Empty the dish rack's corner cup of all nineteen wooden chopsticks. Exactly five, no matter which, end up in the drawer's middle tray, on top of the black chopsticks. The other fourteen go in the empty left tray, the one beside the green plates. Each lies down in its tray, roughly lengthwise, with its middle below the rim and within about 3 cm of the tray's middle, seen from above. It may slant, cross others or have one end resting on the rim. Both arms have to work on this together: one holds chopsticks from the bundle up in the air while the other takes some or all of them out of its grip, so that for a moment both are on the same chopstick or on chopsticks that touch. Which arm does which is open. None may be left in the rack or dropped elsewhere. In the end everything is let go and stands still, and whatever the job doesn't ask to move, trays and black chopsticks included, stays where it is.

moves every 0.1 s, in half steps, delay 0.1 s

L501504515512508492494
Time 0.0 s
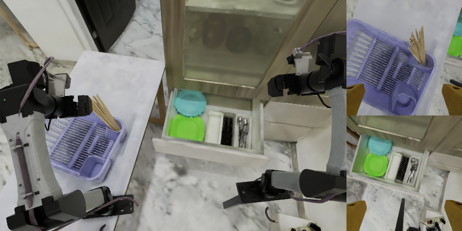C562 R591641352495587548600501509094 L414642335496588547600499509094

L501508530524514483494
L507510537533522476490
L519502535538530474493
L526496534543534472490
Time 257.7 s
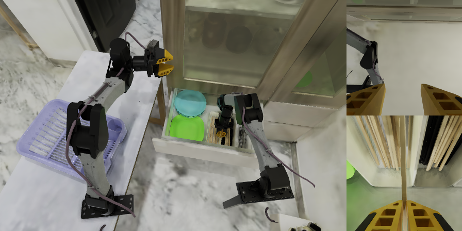C562 R563784365486584448598503478003 L498642382600499500499400503042

R500500496
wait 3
R501498498499504497498
R501498498497506497498
R501498498498510495498
R498500499498512493498
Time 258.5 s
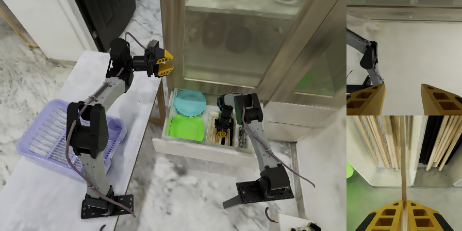C562 R563784365486584447598503478003 L498642382600499500499400503042

R499498497498510493498
R498498499498508495498
R500498500497506497498
R501500503499506497498
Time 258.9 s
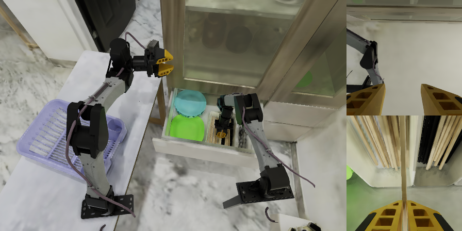C562 R563784364486584447597501476003 L498642382600499500499400503042

R500500504499506497498
R499502504
R499504504
R499504504
R499504504
R498504506
R498504506501504498498
R499504504500502500498
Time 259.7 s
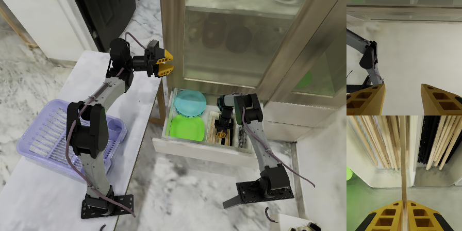C562 R563784364486584447597501475003 L498642382600499500499400503042

R499502502500500500498
R499502502502498501498
R499504502
R499504502501496503498
R499504502501494503498
R499504502500494504498
R501504503501494503498
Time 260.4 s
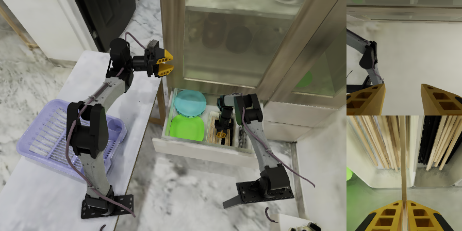C562 R563785365486584447597501476003 L498642382600499500499400503042

R499504502
R499504502
R500504500
R501504503
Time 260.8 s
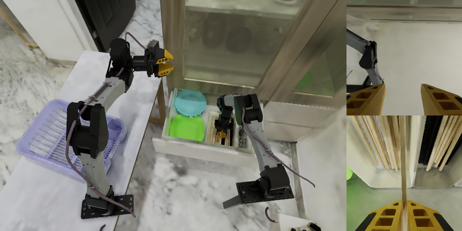C562 R563785365486584447597502477003 L498642382600499500499400503042

hold
R501504503
hold
hold
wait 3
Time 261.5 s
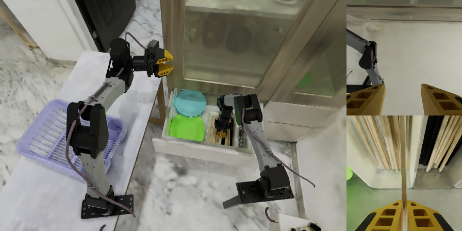C562 R563785365486584447598502478003 L498642382600499500499400503042

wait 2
R501488498
R499472497
R499458497
R499444497
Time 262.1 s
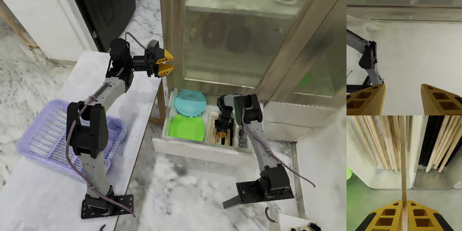C562 R564785363487583446598502479003 L498642382600499500499400503042

R499448508501508498498
R498454510502514494498
R496470509502512494498
R495478509501512496498
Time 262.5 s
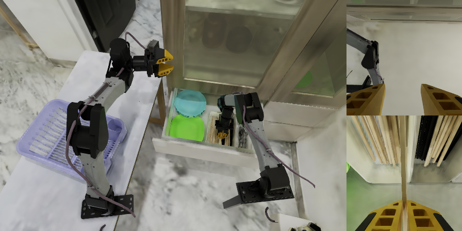C562 R564783363487583446598501478003 L498642382600499500499400503042

R495482509501510496498
R495488509501508498498
R496494509501508498498
R496500511501508498498
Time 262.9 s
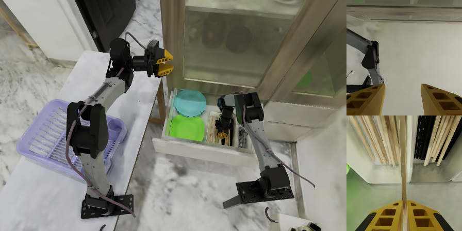C562 R564783363487583446597500477003 L498642382600499500499400503042

R495498509501508498498
R497496503499508497498
R497492503499508497498
R497492503501508498498
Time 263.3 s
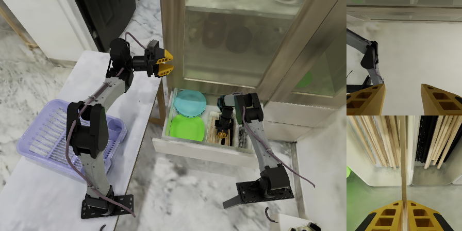C562 R564784364487584447597501477003 L498642382600499500499400503042

R497492503501508498498
R497490503499506497498
R496490500498506499498
R497490503499508497498
R497490503499508497498
R495490502499506497498
R495490502498506499498
R497490501498506499498
R497490503499508497498
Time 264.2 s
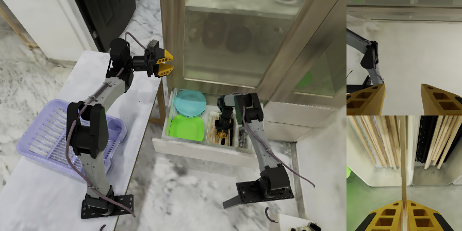C562 R564784364487584447597500477003 L498642382600499500499400503042

R497490503501506498498
R497490503501506498498
R497490503498506499498
R497490503499508497498
R497490503501506498498
R497490503501506498498
R497490503500506500498
R497490503499506497498
R497490503501506498498
R497490503501506498498
R497490503498508499498
R497490503498506499498
R497490503501506498498
R497492503501506498498
R497490503501506498498
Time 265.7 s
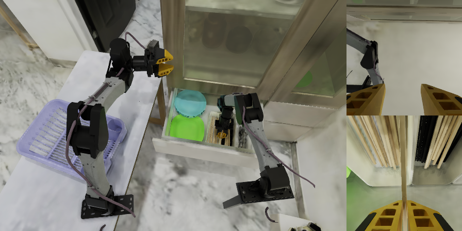C562 R564784364487584447597500477003 L498642382600499500499400503042

R497490503498506499498
R497490501498506499498
R497494503
R497498503
R495500502
R495500502
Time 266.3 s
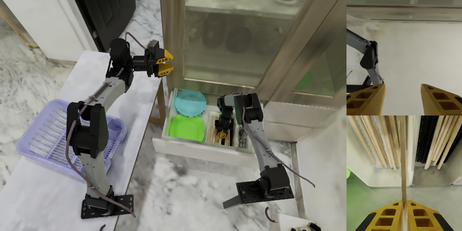C562 R564784364487584447597501477003 L498642382600499500499400503042

R497500503
R497500501
R497496501
R497496501
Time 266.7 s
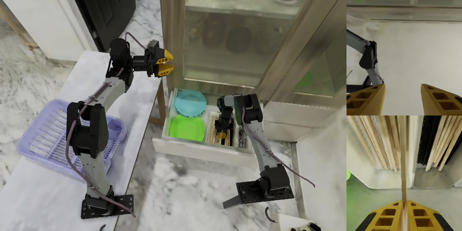C562 R564785364486584447597501476003 L498642382600499500499400503042

R497496501502494505498
R497496501504482512498
R497496501504484512498
R498496499501490509498
R498482499
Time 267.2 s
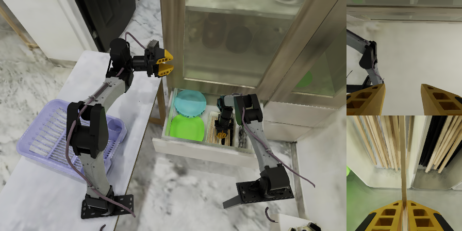C562 R564785364487584447598505483003 L498642382600499500499400503042

R497468501
R497454501
R497440501
R496444509
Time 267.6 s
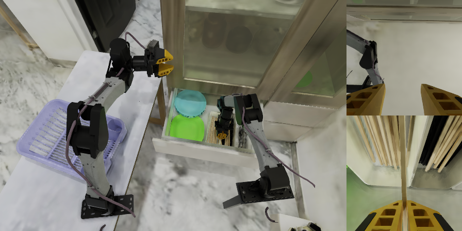C562 R564784363487583446599506485003 L498642382600499500499400503042

R495450509
R495462509
R494462510
R496464511
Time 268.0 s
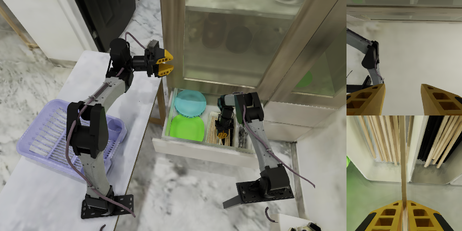C562 R564782363487583446599506485003 L498642382600499500499400503042

R496464511
R496464511
R496464511
R494464510
R494468510
R496478511
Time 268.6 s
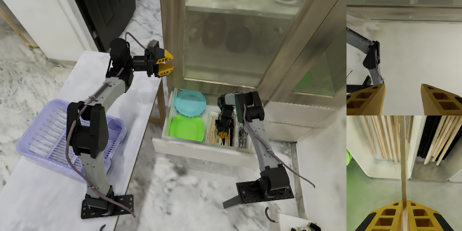C562 R564780363487583446599506485003 L498642382600499500499400503042

R496486509
R496486509
R496486509
R496486509
R496486509
R496486509
R496486509
R496488509
R496488509
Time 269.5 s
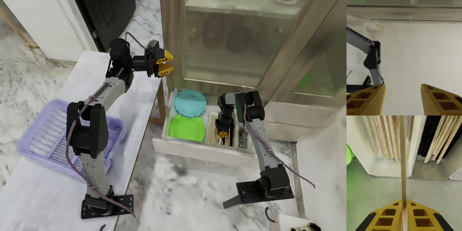C562 R564779363486583445599506484003 L498642382600499500499400503042

R496488509
R496488509
R496488509
R496488509
R496490509
R498496506
hold
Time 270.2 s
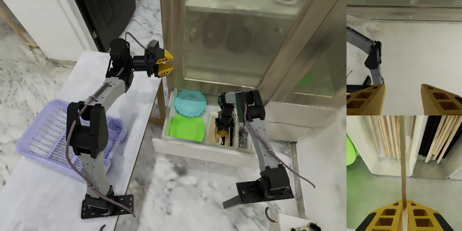C562 R563778364486583447599507484003 L498642382600499500499400503042

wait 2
R503502499499512491498
R505502498498524484498
R504508500497522486498
R505514504500516489498
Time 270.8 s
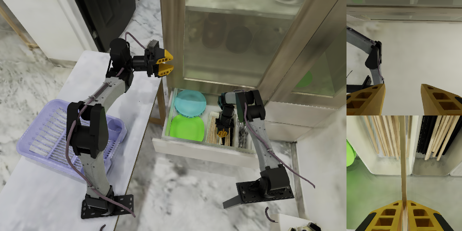C562 R563778363486583446597502477003 L498642382600499500499400503042

R503514508502508494498
R503518508501506496498
R503522508
R503526508
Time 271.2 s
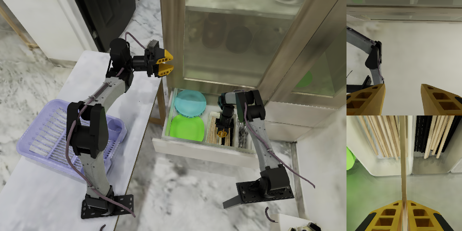C562 R563778364486583446597500475003 L498642382600499500499400503042

R506530502
R505530498
R507530494
R505532491
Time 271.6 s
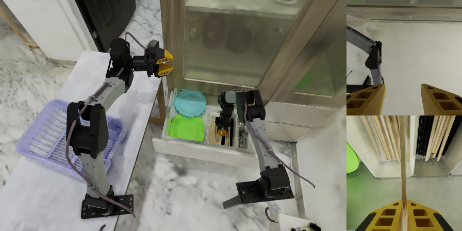C562 R563777365486584448597501475003 L498642382600499500499400503042

R506532490
R506532490
R506532490
R506532490
R507526488
R507516494
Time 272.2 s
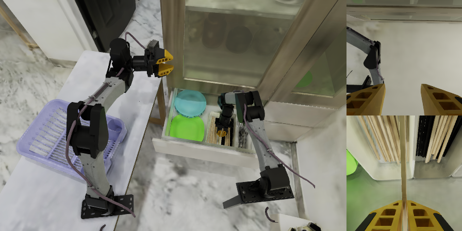C562 R563781363486583446597500474003 L498642382600499500499400503042

R503506503
R502502505
R502502505
R501502503
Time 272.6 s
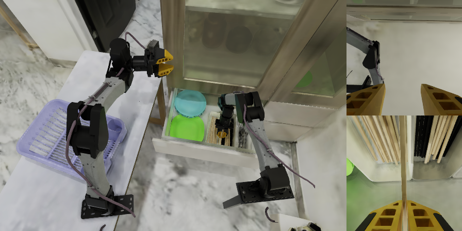C562 R564781364486583447596500474003 L498642382600499500499400503042

R503502503
R503502503
R501502503
R501502503
R501502503
R503502503
R501502503
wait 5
R502506501
R502512501
R502516501
R503518499
R503516499
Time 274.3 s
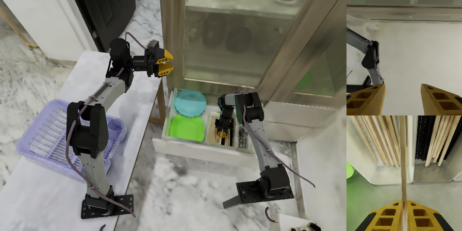C562 R564783364485583447596500474003 L498642382600499500499400503042

R500514500
R502510501
R503506499
R502506494
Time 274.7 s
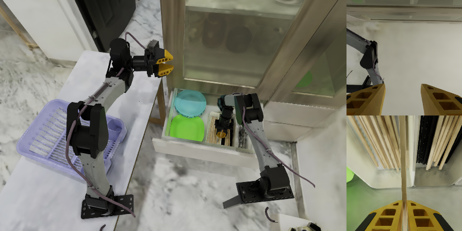C562 R564784365485584448596500474003 L498642382600499500499400503042

R502504494
R502504494
R502504494
R502504494
R502504494
R502504494
R502504494
R502504494
R502504494
R502504494
R502504494
R502504494
R502504494
R502504494
R503502493
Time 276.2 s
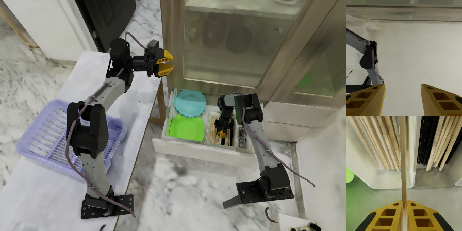C562 R563785365485584448596500473003 L498642382600499500499400503042

R503502493
R503502493
R501502492
R500502494
R503502493
R502502494
R501502492
R500502494
R502502494
R502502494
R502502494
R500502494499496502498
R500502494499494502498
R503500493500490504498
R500500494500488506498
R500500494500486506498
R500500494502486507498
R501498498502486507498
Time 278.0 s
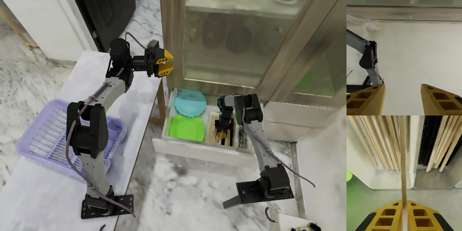C562 R564785364485584447597502477003 L498642382600499500499400503042

R501496498501486509498
R501496498502488507498
R500494500502490505498
R500494500500492504498
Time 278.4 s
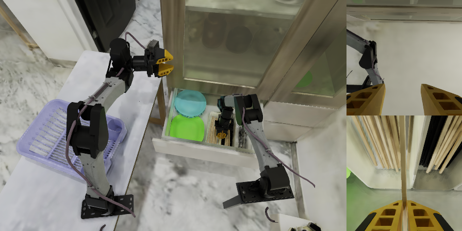C562 R564786364485584447598505480003 L498642382600499500499400503042

R500494500501494503498
R500494500
R500494500
R501494498
R500494500
R500494500
R500494500
R500494500
R500494500
R500494500
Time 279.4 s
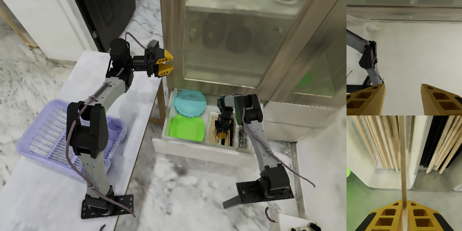C562 R564786364485584447598505481003 L498642382600499500499400503042

R500494500
R498494499
R500494500
R498494499
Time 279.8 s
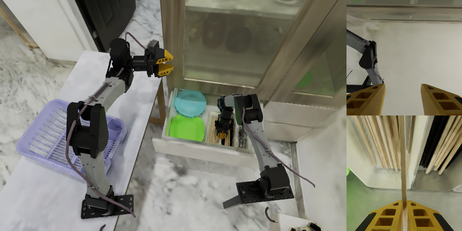C562 R564786364486584447598506483003 L498642382600499500499400503042

R498494499
R498494499
R498494499
R497492501
R497492501
R499492502
R499492502
R499492502
R499492504
R499492504
R499492504
R499474504
R499454504
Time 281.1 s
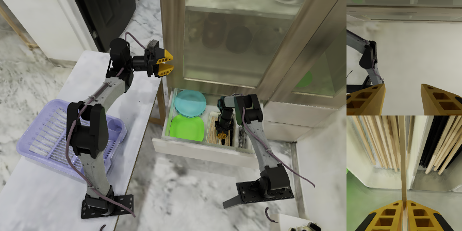C562 R564786363486584447598506483003 L498642382600499500499400503042

R493448512506502496498
R486448520512504492498
R478478530525506486498
R468500539535508481498
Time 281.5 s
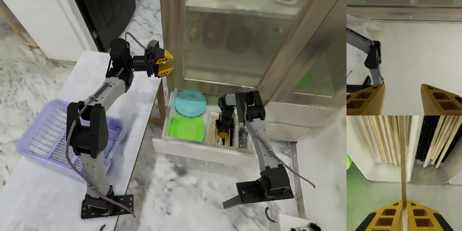C562 R564782364487587452598505483003 L498642382600499500499400503042

R464518538541508482498
R466526532543508482498
R477532527541508484498
R484536526538508485498
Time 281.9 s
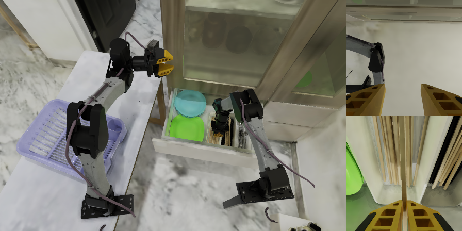C562 R559790368493597475599503483003 L498642382600499500499400503042

R489528524531508486498
R490522520526506489498
R494522515521506491498
R494526510516504491498
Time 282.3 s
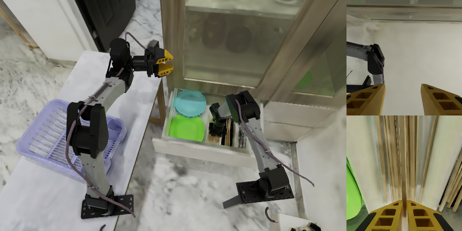C562 R558795372497600493598502482003 L498642382600499500499400503042

R497528503514504492498
R498532495509504493498
R499536480503504493498
R500532477500504494498
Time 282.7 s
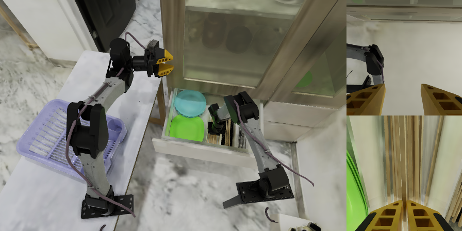C562 R558798375499600502598501482003 L498642382600499500499400503042

R499530480501504496498
R497528486503504497498
R497530486504504495498
R498532482502504494498
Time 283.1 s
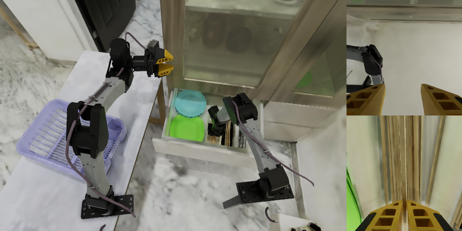C562 R558800376499600505598502481003 L498642382600499500499400503042

R499526480
R499520480
R498516484
R496516488
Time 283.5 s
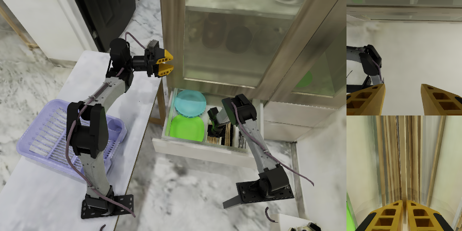C562 R558801375501600506598501481003 L498642382600499500499400503042

R496516488
R496514488
R496514488
R496514488
R496514488
R496514488
R496514488
R496514488
R495512490
R497506497
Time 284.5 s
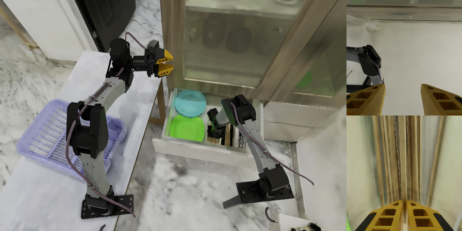C562 R558803373502600505598499481003 L498642382600499500499400503042

R497500503
R497498507
R497498507
R497498507
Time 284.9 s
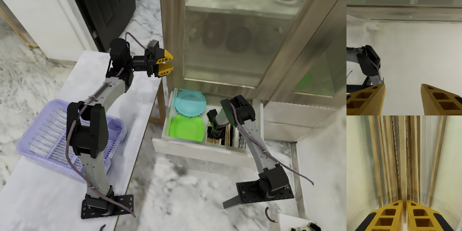C562 R558803372502600505598499480003 L498642382600499500499400503042

R498498506
R497498507
R498498506
R497498507
R498498506
R497498507
R498498506
R498498506502500501514
R498498506502500501509
R498500506502500501505
R498500506
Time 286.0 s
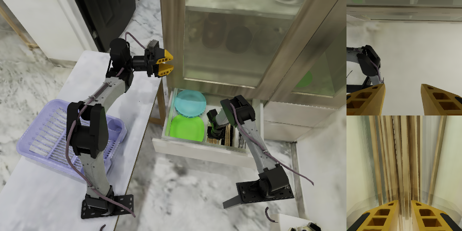C562 R558803372502600505598499480012 L498642382600499500499400503042

R499500504
R499498504
R499500504
R493484517504500501500
R488470530507500503500
R491446529507500503500
R489422528507500503500
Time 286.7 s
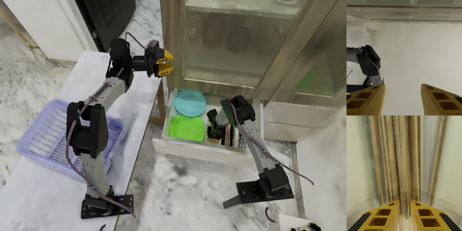C562 R558803372502600504598499480012 L498642382600499500499400503042

R489400534507498503500
R485390544509500504500
R501398530508500495511
R519414512505500487511
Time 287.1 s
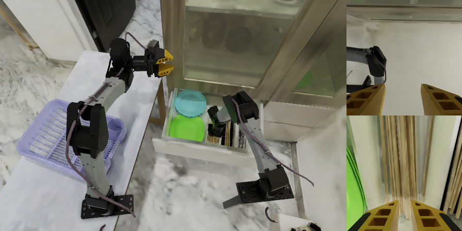C562 R558791374502600506598499480017 L498642382600499500499400503042

R538446491500500477524
R544470487499502474519
R542480491499502474508
R529480503501500481500
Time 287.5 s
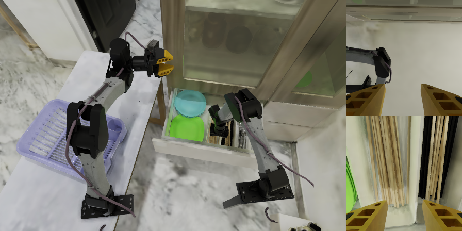C562 R564788369514599502597487480041 L498642382600499500499400503042

R525482503502500484519
R523486500501500486519
R523488496499500485508
R523490492499502487500
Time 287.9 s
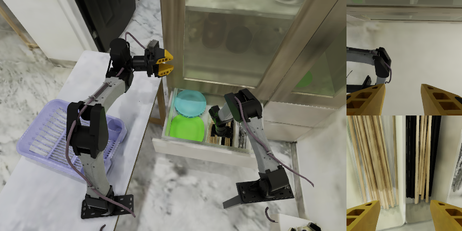C562 R568787368522598502596479480059 L498642382600499500499400503042

R521492491499502487500
R519494490498502489500
R520496488498500489500
R520500486498500489500
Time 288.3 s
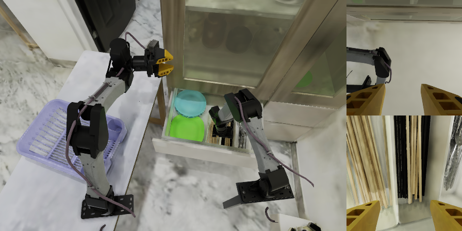C562 R570787368526596502594475479059 L498642382600499500499400503042

R517500485497500492500
R511500487496500494500
R509500488495500496500
R508500490
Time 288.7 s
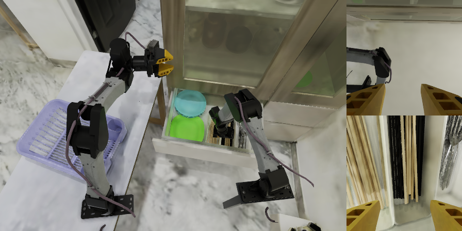C562 R571787367529596502594472479059 L498642382600499500499400503042

R506500490
R505500491
R505500491
R507500492
R505500491
R505500491
R505500491
R505500491
R505500491
R505500493
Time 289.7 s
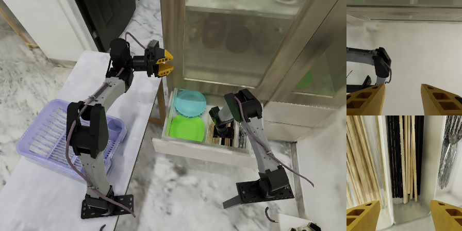C562 R571786367529596501594472480059 L498642382600499500499400503042

R504502495
R503502497
hold
hold
hold
